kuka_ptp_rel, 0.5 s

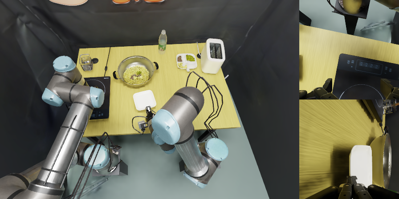R joints 135 -58 149 -231 -116 -250, 313 37 70, 80 18 -57, 56 13 82, 3. L joints 75 -121 122 -91 -90 -27, 300 361 270, 0 0 -100, -20 98 0, 87. Camera -149 46 1096, 46 -2 -89, -6 -100 0

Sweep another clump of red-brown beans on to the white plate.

R: PTP_REL {A1 -0.13, A2 4.34, A3 -0.51, A4 -3.85, A5 0.11, A6 -0.08}
R: GRIP(0.0)
L: GRIP(87.1)
